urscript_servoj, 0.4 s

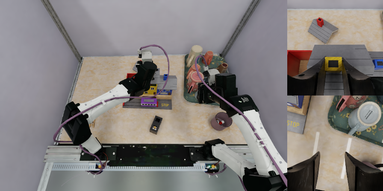R joints 11 54 59 -50 1 0, 256 -259 211, 69 13 -71, 18 -98 0, 43. L joints -48 95 81 -11 -41 -20, 399 26 257, 95 -7 -32, -5 -100 7, 24. Camera -110 21 863, 50 3 -87, 0 -100 -3
servoj([0.1940, 0.9506, 1.0345, -0.8772, 0.0211, -0.0028]) # right
rq_move(133) # right
servoj([-0.8379, 1.6573, 1.4063, -0.1835, -0.7096, -0.3570]) # left
rq_move(186) # left

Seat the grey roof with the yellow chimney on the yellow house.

rq_move(135) # right
servoj([-0.8401, 1.6535, 1.3929, -0.1255, -0.7129, -0.3492]) # left
rq_move(255) # left
